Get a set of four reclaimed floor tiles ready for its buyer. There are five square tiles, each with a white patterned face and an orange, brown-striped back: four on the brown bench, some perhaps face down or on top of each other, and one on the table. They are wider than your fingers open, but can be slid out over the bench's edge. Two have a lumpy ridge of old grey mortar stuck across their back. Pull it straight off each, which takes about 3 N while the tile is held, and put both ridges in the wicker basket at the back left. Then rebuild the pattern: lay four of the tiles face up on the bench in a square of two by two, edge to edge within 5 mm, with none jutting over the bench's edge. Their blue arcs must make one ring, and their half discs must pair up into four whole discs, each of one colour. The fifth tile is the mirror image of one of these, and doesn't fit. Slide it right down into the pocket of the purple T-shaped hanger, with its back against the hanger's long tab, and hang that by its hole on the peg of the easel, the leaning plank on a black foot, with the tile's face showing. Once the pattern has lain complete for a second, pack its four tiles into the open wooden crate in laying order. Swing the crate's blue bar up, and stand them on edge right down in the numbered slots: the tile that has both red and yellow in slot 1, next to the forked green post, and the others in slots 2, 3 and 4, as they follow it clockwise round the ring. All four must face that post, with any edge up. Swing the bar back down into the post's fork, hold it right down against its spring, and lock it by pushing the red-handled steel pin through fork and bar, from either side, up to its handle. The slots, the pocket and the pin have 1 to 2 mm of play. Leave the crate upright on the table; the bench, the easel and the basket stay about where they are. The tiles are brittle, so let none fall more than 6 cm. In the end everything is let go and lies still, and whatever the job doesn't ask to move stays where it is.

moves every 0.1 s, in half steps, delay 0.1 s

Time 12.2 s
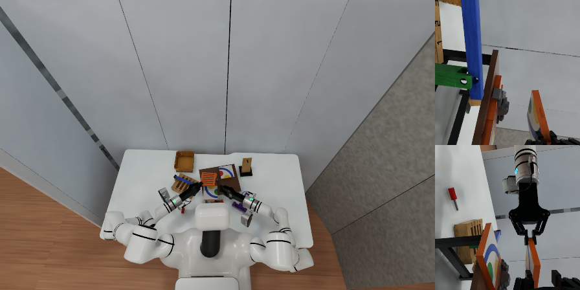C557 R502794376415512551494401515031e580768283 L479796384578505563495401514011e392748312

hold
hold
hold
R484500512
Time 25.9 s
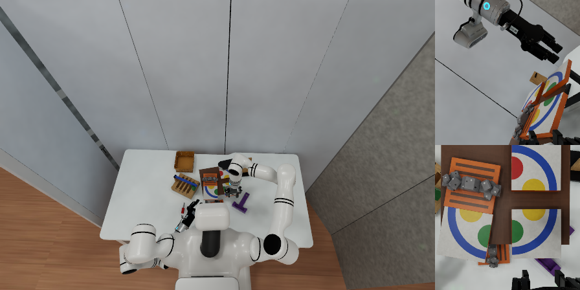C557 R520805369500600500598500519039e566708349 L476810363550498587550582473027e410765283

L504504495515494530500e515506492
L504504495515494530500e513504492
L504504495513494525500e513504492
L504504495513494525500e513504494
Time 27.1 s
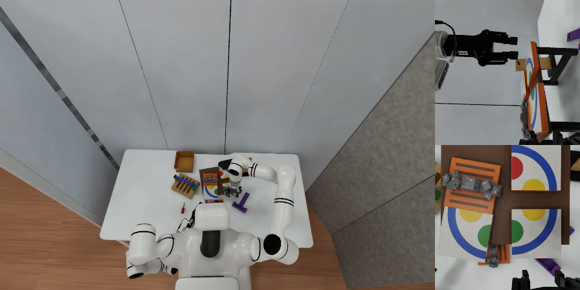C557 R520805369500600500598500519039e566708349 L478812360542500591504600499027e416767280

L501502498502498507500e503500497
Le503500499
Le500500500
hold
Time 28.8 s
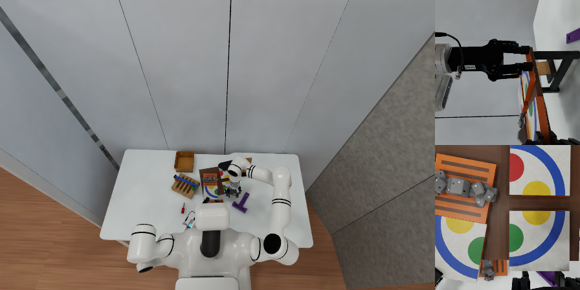C557 R520815374500600500598500520039e564714349 L487815370545500589500600500011e423770285

R493500508 L497500501500500500490
R492500512 L497500501500500500490
R491500514
R491500514500502500500
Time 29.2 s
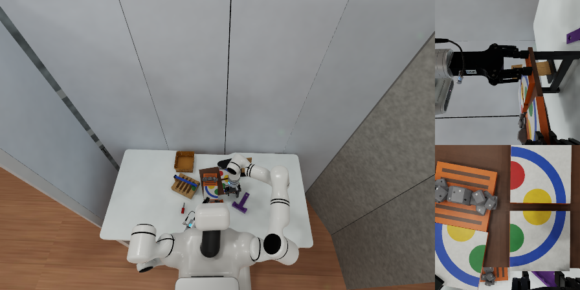C557 R520815376500600500598500520039e562715350 L487815370545500589500600500011e423770285

R491500514
R493500508
R495500503
R496500501
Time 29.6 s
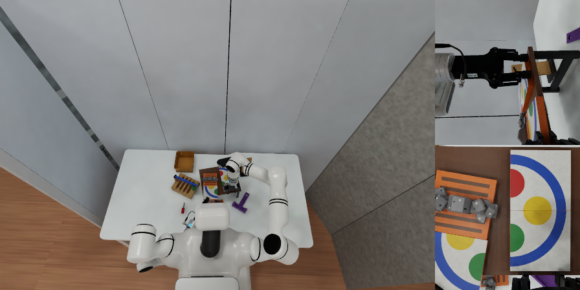C557 R519815378501600500598500519039e560715350 L487815370545500589500600500011e423770285

R496500501
R496498499
hold
hold
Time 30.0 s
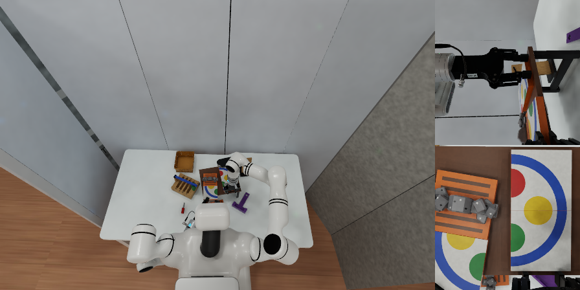C557 R519815378500600500598500519039e560715350 L487815370545500589500600500011e423770285

hold
hold
R501484496 L501486498
R502466488 L499472496
R530460491502506501495 L490458480
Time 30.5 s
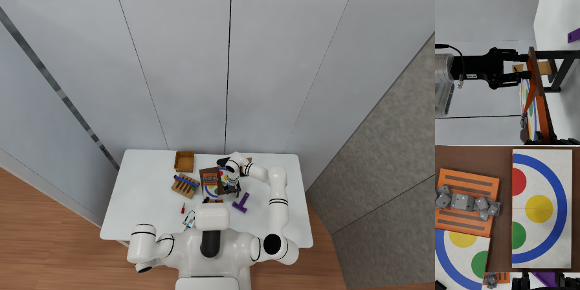C557 R518813377500600500598500519039e561714350 L487812370545500589500600500011e421769284

R559464498502512501495 L480456466
R602490504501520498500 L483476474
R623514504500526500500 L493498489
R626542507498546499500 L503502497e505498485
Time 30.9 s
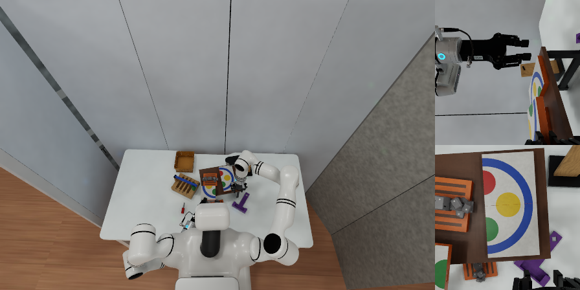C557 R530808376499600500600501510035e571710347 L484806366545500589500600500011e415766279

R616558512499564497500 L503498497e506498483
R567540507501540498500 L503498497
R525514500500512500500 L505498497
L503498499
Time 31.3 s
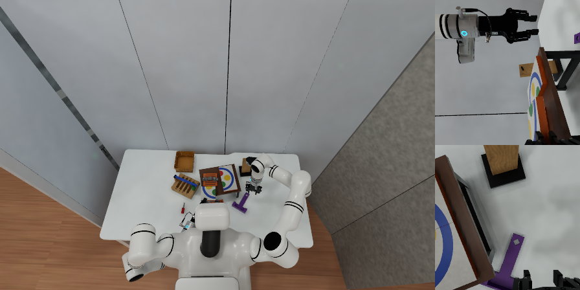C557 R548816378501600500598499480035e582714343 L484806366545500589500600500011e415766277

hold
hold
hold
hold
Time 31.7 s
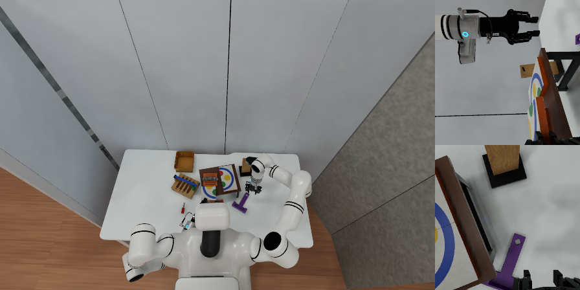C557 R548816378500600500598500480035e582714342 L484806366545500589500600500011e415766277

hold
hold
R498528512500512500500
R496554526500522500500
R494550517498518499500
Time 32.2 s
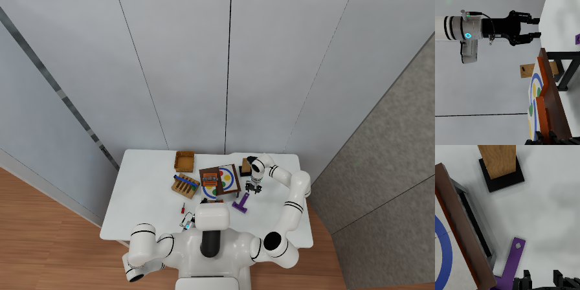C557 R548819380500600501597500474035e581716343 L484806366545500589500600500011e415766277

R491548514498518499500
R492550518500520500500
R492550518500518500500
R493530508498510499500
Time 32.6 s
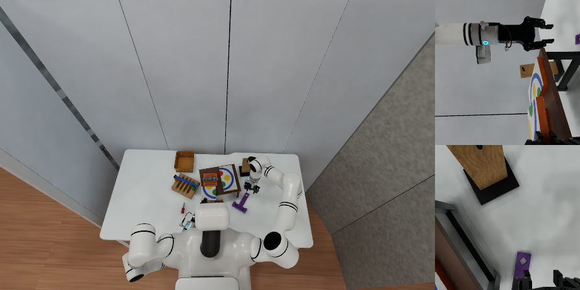C557 R548828385500600501592500460035e575723345 L484806366545500589500600500011e415766277

R494524504498508499500
R494524506500508500500
R493524508500508500500
R494522506500508500500
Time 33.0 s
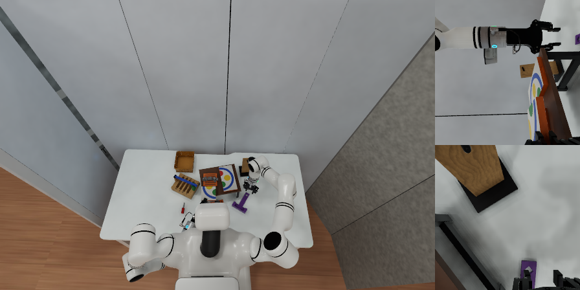C557 R547833387500600500589500454035e571727345 L484806366545500589500600500011e415766277

R494518504500506500500
R492516504500504500500
R495514503498504499500
R492514504497506501500
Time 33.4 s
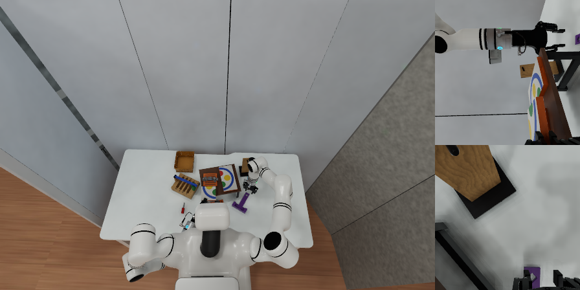C557 R547837388501600500587500450035e568730346 L484806366545500589500600500011e415766277

R492512504
R494506500
R494502498
R494500498
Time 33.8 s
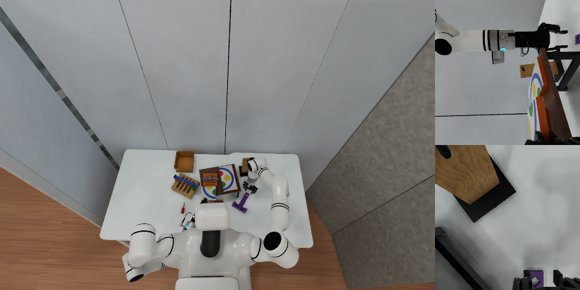C557 R547838389500600500585500448035e565732346 L484806366545500589500600500011e415766277

R494500498
R494500498
R496500499
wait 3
R498512499
R498522499
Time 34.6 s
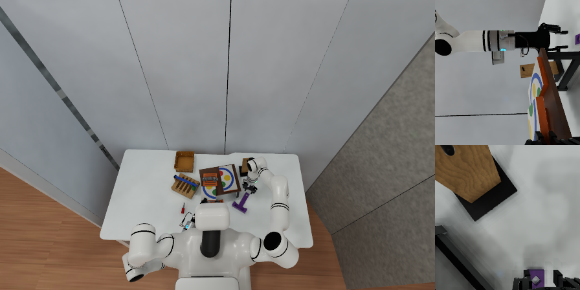C557 R546839389500600500585500448035e565732346 L484806366545500589500600500011e415766277

R498524499
R501522498
R501518498
R501512498
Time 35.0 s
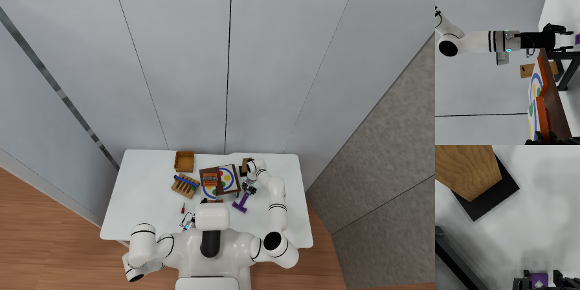C557 R546843389500600500586500448035e562735345 L484806366545500589500600500011e415766277

R501512498
R501514498
R501516498
R501512498
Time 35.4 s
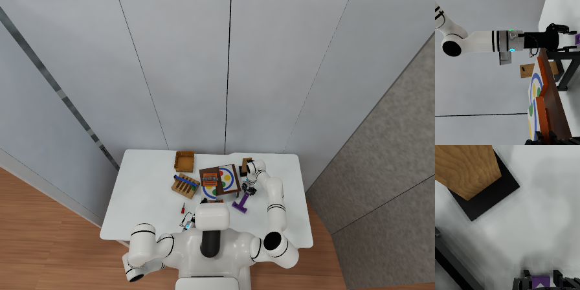C557 R546845389500600500586500448035e560736345 L484806366545500589500600500011e415766277

R501506498500502500465
R500502500500502500465
R500502500500500500476
R501502498500500500476
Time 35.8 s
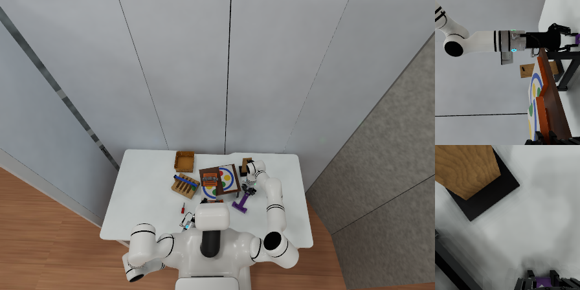C557 R546846389500600500585500448025e560737345 L484806366545500589500600500011e415766277

R503502499502500501476
R502502501
hold
hold
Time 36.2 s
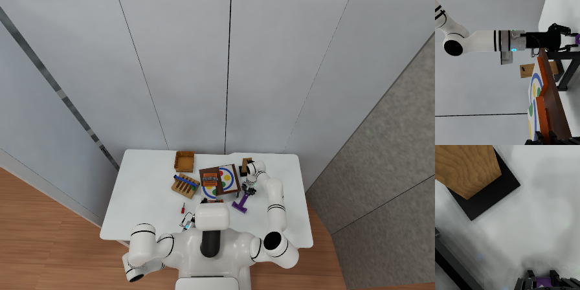C557 R546846389500600500585500448025e561737345 L484806366545500589500600500011e415766277

hold
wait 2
R503478499
R503454499
R509422511508490502490 L496460524499526529490
